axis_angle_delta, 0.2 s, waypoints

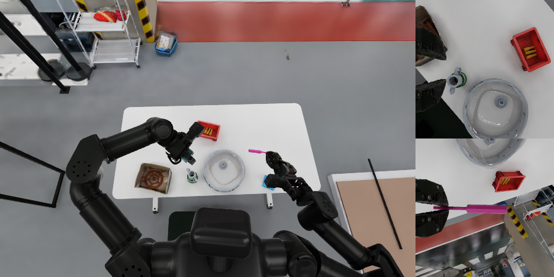R 409 -273 269, 83 26 -49, 55 -31 77, 5. L 396 117 256, 12 -7 -99, -64 -77 -3, 35. Camera 69 41 1227, 41 -2 -91, -2 -100 2

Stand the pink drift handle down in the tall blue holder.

right position: -2.2 -2.6 -1.8; rotation: -0.91 -0.38 0.19 7.9; gripper: 0.0
left position: 0.0 0.0 0.0; rotation: 0.34 -0.75 -0.57 0.1; gripper: 3.5
